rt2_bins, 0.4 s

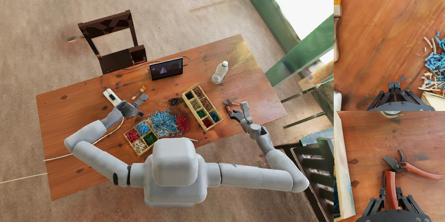R 408 -434 64, 71 21 -67, 28 -96 0, 22. L 419 215 33, 26 -18 -95, -58 -82 -1, 3. Camera 17 36 1271, 31 -1 -95, -1 -100 0

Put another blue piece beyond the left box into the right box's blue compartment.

0 128 128 128 128 128 128 175 124 77 163 118 117 113 254
